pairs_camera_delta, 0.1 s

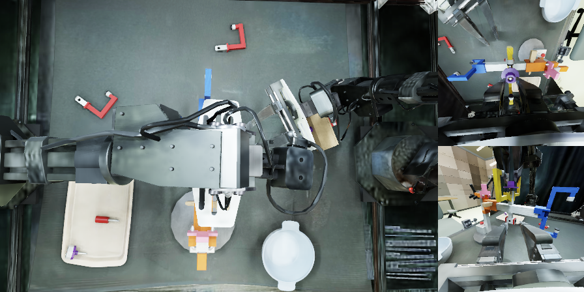R 57 -14 549, -88 44 -18, -45 -89 0, 27. L -20 25 440, -8 8 99, -4 100 -9, 23. Camera 699, 5 -7 -100

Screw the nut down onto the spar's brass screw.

R: position x=+0 y=+0 z=+0 rotation rx=-0.1 ry=+0.1 rz=-0.1 grip=+1 | L: position x=+0 y=+1 z=-5 rotation rx=-1.5 ry=+2.8 rz=+27.7 grip=-23
